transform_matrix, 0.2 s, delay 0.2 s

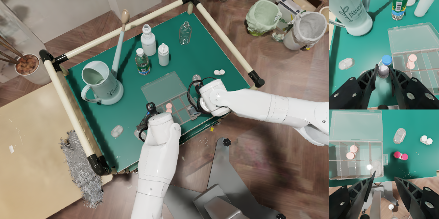R 543 -94 99, 16 -8 -98, -6 -100 7, 56. L 604 124 86, 43 2 -90, -12 -99 -8, 28. Camera 390 166 940, 25 -13 -96, -49 -87 -1
right matrix: 0.986 -0.060 0.157 0.543 -0.047 -0.996 -0.082 -0.094 0.162 0.073 -0.984 0.099; gripper: 0.056
left matrix: 0.895 -0.121 0.430 0.604 -0.143 -0.989 0.019 0.124 0.423 -0.079 -0.903 0.086; gripper: 0.028

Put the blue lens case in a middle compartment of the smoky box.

right matrix: 0.885 0.375 0.275 0.569 0.360 -0.927 0.104 -0.142 0.294 0.007 -0.956 0.083; gripper: 0.044
left matrix: 0.972 -0.120 0.201 0.557 -0.146 -0.983 0.116 0.046 0.184 -0.142 -0.973 0.102; gripper: 0.000
